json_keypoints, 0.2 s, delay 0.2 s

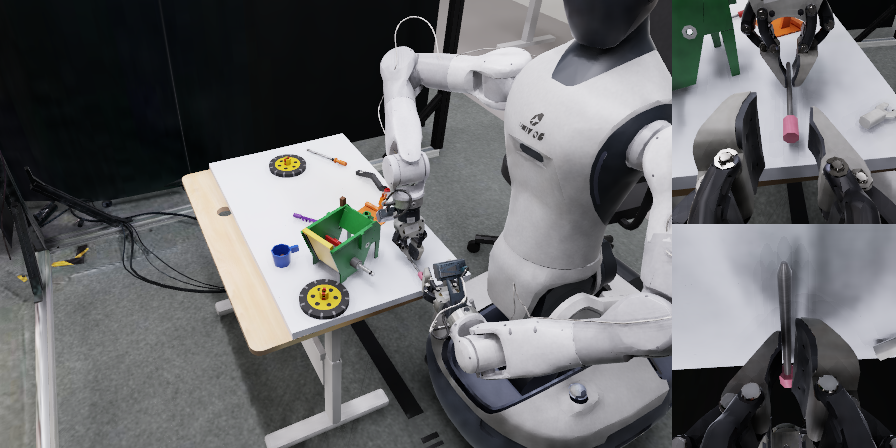R 277 -155 27, 2 29 -96, -99 11 1, 5. L 292 -42 77, -11 -99 0, -99 11 -1, 27. Camera 880 695 971, -32 -71 -63, -91 41 0
{"right": {"points": [274.2, -188.9, 141.7, 289.4, -155.9, 26.6, 264.5, -153.1, 26.9]}, "left": {"points": [305.5, 77.5, 76.6, 268.7, -39.1, 76.9, 315.1, -44.4, 77.2]}}

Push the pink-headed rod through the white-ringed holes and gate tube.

{"right": {"points": [275.5, -185.4, 196.1, 289.0, -154.6, 80.5, 269.2, -152.3, 80.5]}, "left": {"points": [305.7, 77.4, 76.8, 268.8, -39.2, 77.1, 315.3, -44.5, 77.4]}}
